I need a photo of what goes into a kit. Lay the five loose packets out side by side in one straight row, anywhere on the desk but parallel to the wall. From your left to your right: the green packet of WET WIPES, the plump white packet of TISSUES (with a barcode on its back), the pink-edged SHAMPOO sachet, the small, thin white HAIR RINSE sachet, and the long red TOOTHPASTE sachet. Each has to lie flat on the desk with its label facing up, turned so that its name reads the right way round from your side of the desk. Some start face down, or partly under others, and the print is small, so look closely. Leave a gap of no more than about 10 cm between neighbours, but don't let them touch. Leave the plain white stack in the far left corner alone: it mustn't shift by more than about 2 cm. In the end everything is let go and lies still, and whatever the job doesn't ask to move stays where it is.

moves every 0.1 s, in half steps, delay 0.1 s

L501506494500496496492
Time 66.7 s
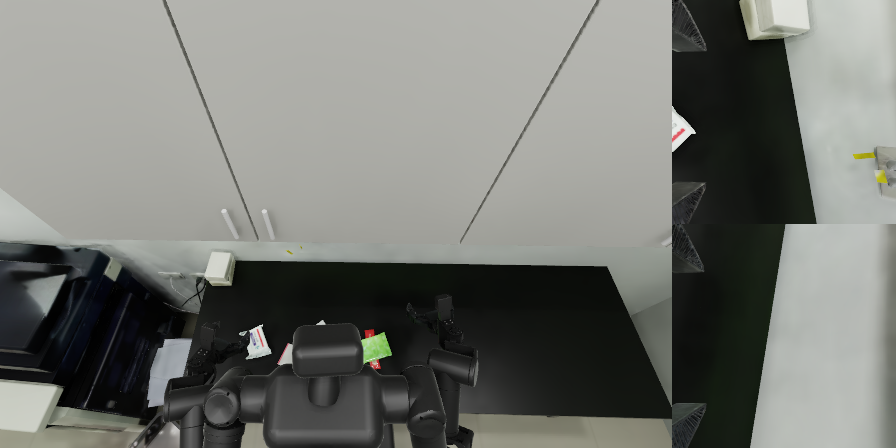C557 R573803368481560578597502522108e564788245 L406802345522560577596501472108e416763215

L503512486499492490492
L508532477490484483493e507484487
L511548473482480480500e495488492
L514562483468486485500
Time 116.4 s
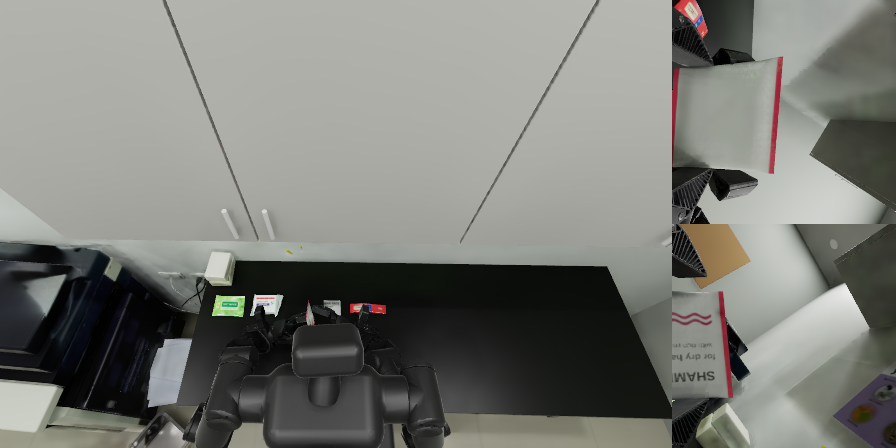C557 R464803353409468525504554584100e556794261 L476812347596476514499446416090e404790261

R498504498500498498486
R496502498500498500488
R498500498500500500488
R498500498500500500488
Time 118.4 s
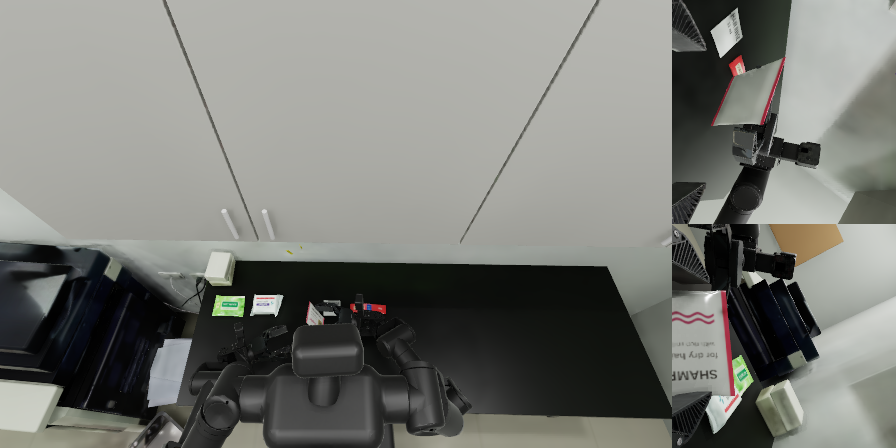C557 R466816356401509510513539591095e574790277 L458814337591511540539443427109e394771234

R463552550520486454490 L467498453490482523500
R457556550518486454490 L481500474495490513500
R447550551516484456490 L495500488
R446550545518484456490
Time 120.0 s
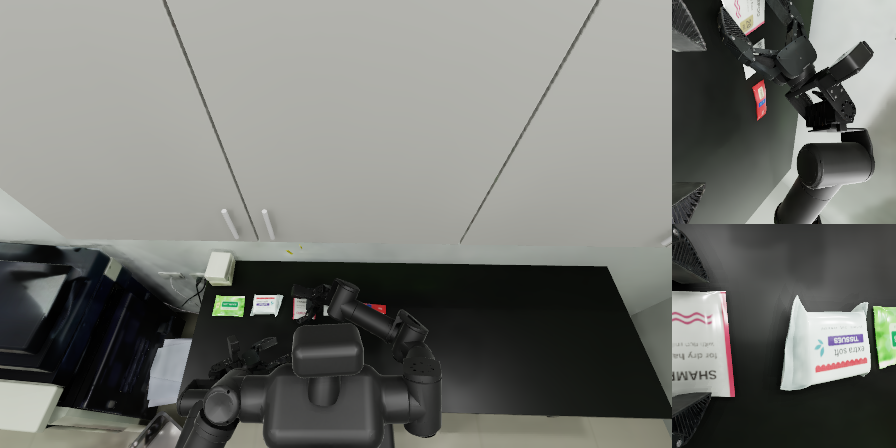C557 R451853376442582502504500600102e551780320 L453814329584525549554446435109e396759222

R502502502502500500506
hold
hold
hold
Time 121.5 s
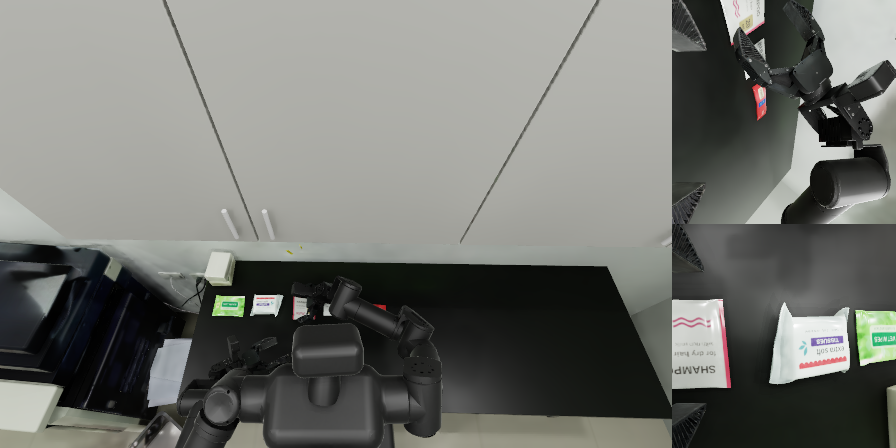C557 R457842375442581507508497600108e560778319 L453814329584525549554446435109e396759222

R618480476509510505500
R622476472511510505500
R619466468513510505500
R617460464514510503500
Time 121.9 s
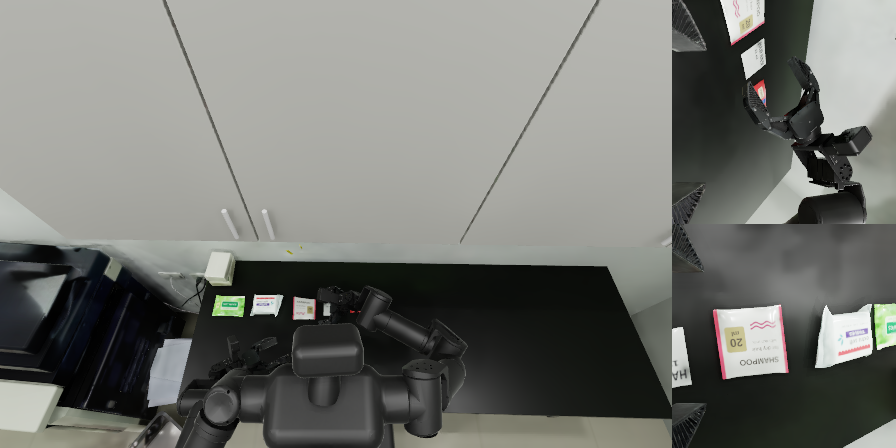C557 R481836370440578518514489598108e583776305 L453814329584525549554446435109e396759222

R619462466514510501500
R615466465512508497500
R615470469513510493500
R594474475511508493500
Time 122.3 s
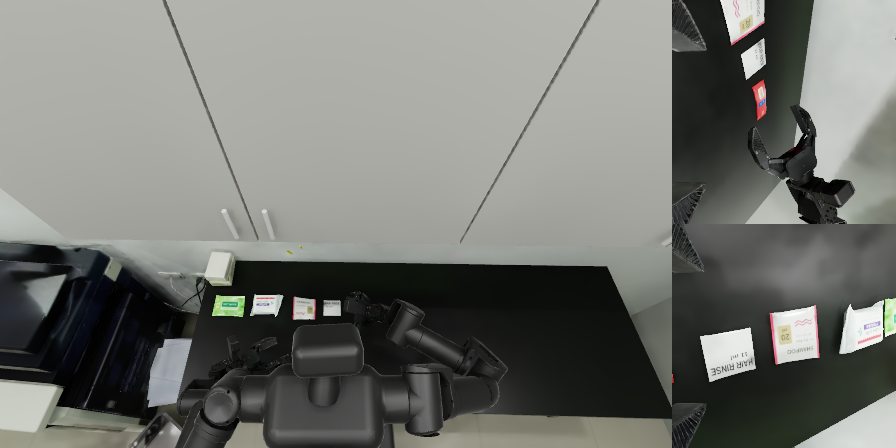C557 R501829364442576529520480596108e600768291 L453814329584525549554446435109e396759222

R578482476507506491500
R543490488506504495500
R514498497
hold
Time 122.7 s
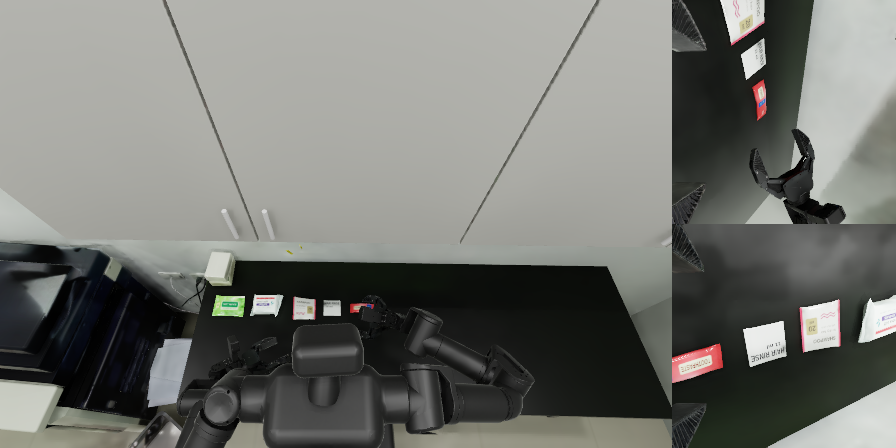C557 R514826361446577535523474594108e610757283 L453814329584525549554446435109e396759222

hold
hold
hold
hold
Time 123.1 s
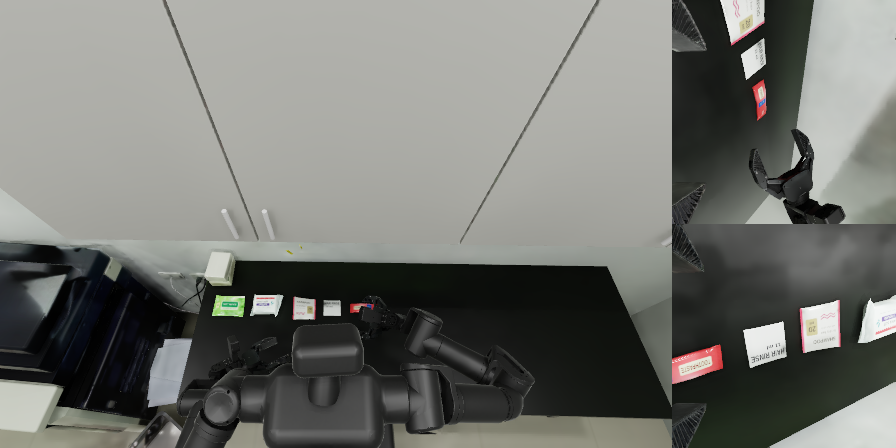C557 R514826361446577535523474594108e610757283 L453814329584525549554446435109e396759222

hold
hold
hold
hold
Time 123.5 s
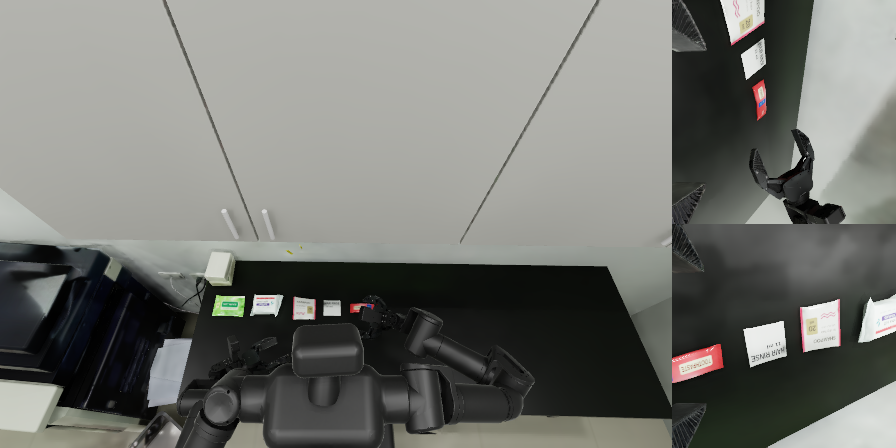C557 R514826361446577535523473594108e610757283 L453814329584525549554446435109e396759222

hold
hold
hold
hold
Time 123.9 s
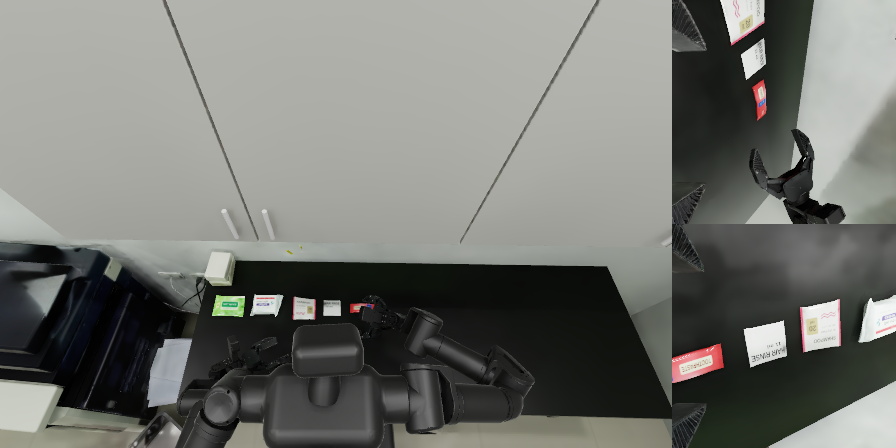C557 R514826361446577535523474594108e610757283 L453814329584525549554446435109e396759222

done
